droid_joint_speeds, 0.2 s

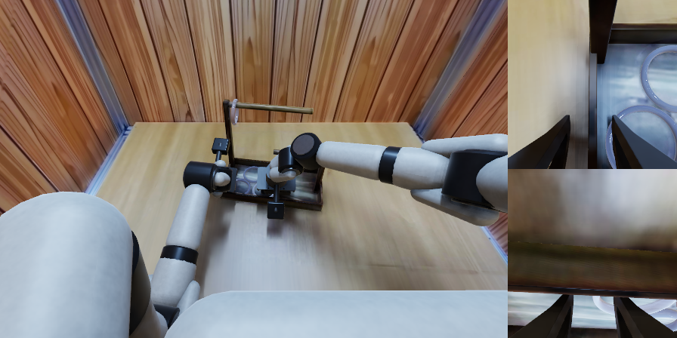R joints -46 16 -67 -74 -70 -25 -58, 536 -3 21, 31 -3 -95, 7 100 -1, 34. L joints 6 8 -7 -113 4 62 -1, 575 151 32, 65 -10 -75, -15 -99 0, 35. Torso joints 622. Base. Camera 64 59 605, 69 0 -72, 0 -100 0

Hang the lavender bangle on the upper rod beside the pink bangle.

[0.00, 0.00, 0.01, 0.00, 0.00, 0.00, 0.00, 0.63, -0.01, 0.00, -0.01, 0.00, -0.01, -0.01, 0.00, 0.60, 0.000, 0.000, 0.000, 0.00]
